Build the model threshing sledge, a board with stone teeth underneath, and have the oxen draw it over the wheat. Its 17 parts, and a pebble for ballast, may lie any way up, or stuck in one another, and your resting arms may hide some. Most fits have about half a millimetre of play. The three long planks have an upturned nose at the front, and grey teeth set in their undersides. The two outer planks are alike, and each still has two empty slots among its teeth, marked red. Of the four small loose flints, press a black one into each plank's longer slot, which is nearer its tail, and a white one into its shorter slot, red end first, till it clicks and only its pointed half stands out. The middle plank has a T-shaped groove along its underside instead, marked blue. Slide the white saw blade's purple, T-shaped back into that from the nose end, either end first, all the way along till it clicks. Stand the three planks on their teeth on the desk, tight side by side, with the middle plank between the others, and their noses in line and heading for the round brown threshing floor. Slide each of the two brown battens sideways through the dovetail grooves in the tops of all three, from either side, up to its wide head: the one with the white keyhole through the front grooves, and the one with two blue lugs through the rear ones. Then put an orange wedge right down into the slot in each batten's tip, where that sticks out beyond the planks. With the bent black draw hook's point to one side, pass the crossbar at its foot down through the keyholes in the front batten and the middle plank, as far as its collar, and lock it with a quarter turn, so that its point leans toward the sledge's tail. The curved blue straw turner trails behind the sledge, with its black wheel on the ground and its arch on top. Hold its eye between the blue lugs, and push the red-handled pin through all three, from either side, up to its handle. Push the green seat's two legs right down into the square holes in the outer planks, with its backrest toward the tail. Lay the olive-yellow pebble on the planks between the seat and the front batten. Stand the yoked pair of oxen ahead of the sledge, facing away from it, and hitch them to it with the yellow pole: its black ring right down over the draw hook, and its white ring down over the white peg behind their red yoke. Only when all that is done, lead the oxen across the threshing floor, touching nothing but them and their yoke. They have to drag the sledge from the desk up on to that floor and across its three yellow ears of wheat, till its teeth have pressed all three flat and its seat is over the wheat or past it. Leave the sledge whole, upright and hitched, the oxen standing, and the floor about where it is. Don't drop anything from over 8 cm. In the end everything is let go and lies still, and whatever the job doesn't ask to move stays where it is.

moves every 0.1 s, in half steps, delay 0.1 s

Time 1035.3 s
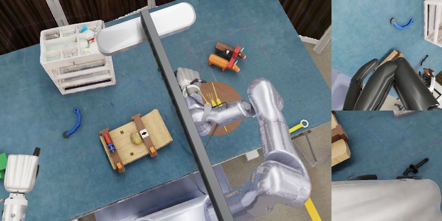C569 R509800390434575500507506600036e569717341 L404765312533584544512450586028e398693248

R527522541498514499500 L462488502496492488500
R517520528497510501500 L471490501497494490500
R508512518499506502500 L480494501498496495500
R502506505 L480492503497496492500
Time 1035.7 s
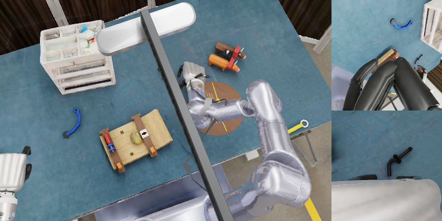C569 R514804398434575505515506599036e568718341 L398763312538581543503452588028e397690247

L478492502497496490500
L477492504499496493500
L482494501498496495500
L482494501498496495500
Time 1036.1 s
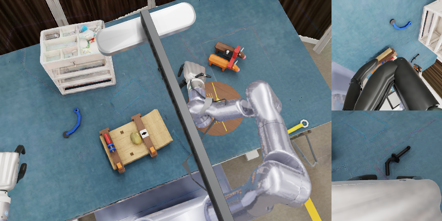C569 R514804398434575505515507599036e568719340 L394762313542580543497453588028e397688248

L484494502499496493500
L484494502498496495500
L486494503498498495500
L491496501
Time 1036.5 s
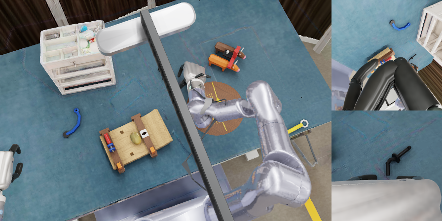C569 R513804397434575505515507599036e568719340 L392761313545578543493455589028e398686248

L496498500
hold
hold
R489510500
R482520501
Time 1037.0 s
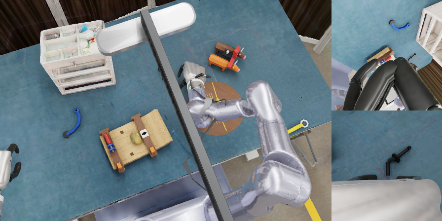C569 R513806398434575505516507599036e567720340 L391761313545578543493455589028e398686248

R477520499497496501500
R483514500
R489510500
R489510500
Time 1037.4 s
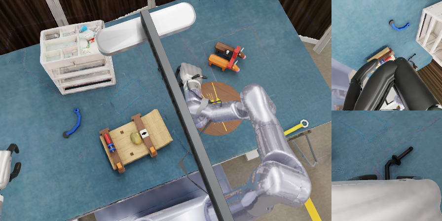C569 R510809398433574504514508599036e565722339 L391761313545578543493455589028e398686248

R489510500
R492506499
R494502498
R496500500503500499479
